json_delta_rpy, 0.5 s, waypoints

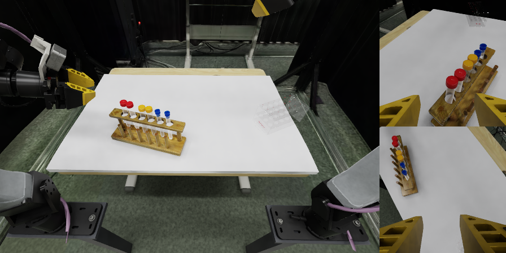R 284 -145 368, 32 57 -76, 87 -49 0, 33. L 262 251 195, 39 -84 -37, -90 -43 2, 49. Camera -104 -18 466, 66 2 -75, 2 -100 -1

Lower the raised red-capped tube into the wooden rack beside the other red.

{"done": true}
